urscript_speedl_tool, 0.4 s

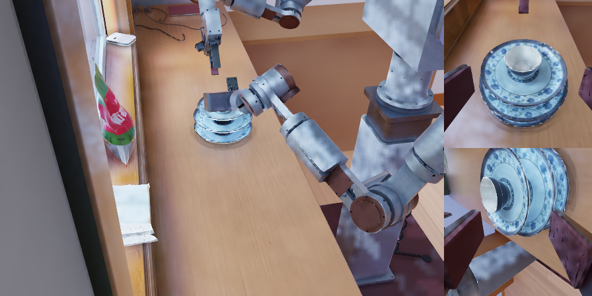R -19 710 1306, 13 65 -75, -11 76 64, 49. L 18 689 1095, -15 50 85, 99 0 17, 79. Camera 867, 0 62 79, 100 0 0

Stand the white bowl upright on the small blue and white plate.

halt
